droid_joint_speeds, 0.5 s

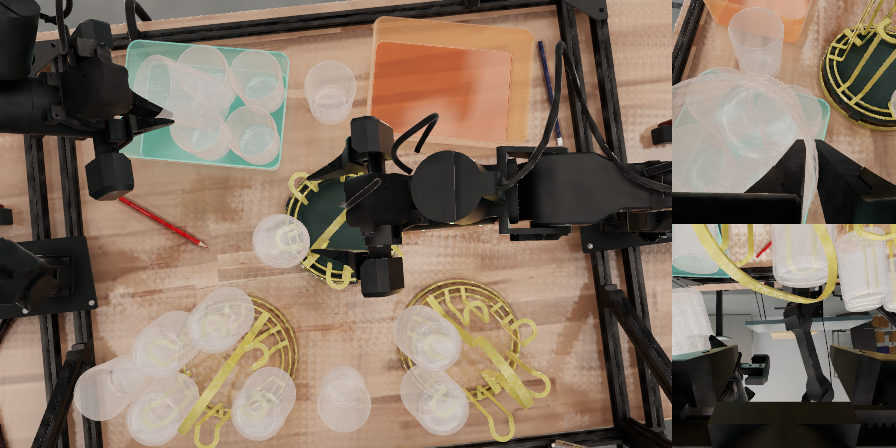R joints -5 89 69 -7 -3 0, 36 20 258, 3 88 -47, -100 5 3, 78. L joints 57 71 63 -49 32 36, 173 195 234, 3 -69 -72, -100 -7 3, 4. Camera 0 9 799, 4 -1 -100, -11 -99 1

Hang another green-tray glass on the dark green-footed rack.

[-0.16, -0.24, -0.55, 0.97, -0.17, 0.00, 0.00, -0.32, -0.43, -0.49, 0.98, 0.10, -0.68, 1.00]
